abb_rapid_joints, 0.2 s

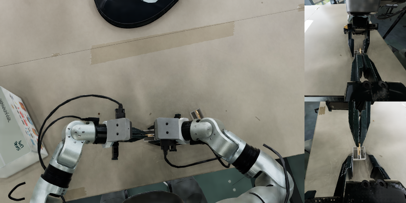R joints -20 -48 29 -24 21 30 43, 222 -39 11, 15 79 -59, 98 -19 -1, 27. L joints -37 38 -32 -2 -19 17 -67, 224 -17 39, -18 -88 -44, -98 19 2, 1. Camera 113 -14 1008, 19 -4 -98, -23 -97 0
T_ROB_R: MoveAbsJ [-19.8,-47.7,29.0,-23.7,20.8,30.0,43.2], vmax, fine, tool0;
T_ROB_R: g_MoveTo 27.4;
T_ROB_L: MoveAbsJ [-36.9,37.9,-32.2,-2.5,-19.5,17.4,-66.9], vmax, fine, tool0;
T_ROB_L: g_MoveTo 1.4;

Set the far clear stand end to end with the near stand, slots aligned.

T_ROB_R: MoveAbsJ [-19.7,-47.7,29.0,-23.8,20.8,30.1,43.0], vmax, fine, tool0;
T_ROB_R: g_MoveTo 0.0;
T_ROB_L: MoveAbsJ [-36.8,36.9,-33.0,-1.7,-18.5,16.8,-65.8], vmax, fine, tool0;
T_ROB_L: g_MoveTo 0.0;
